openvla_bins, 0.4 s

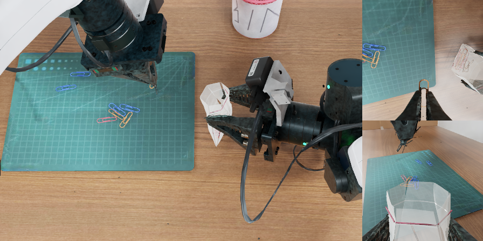R 58 -17 752, -91 -20 36, 36 -80 47, 48. L -43 -61 716, 32 45 83, 94 -6 -33, 7. Camera 715, -3 -50 -87

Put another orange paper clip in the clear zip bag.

128 128 128 128 128 128 117 158 130 120 134 154 150 7
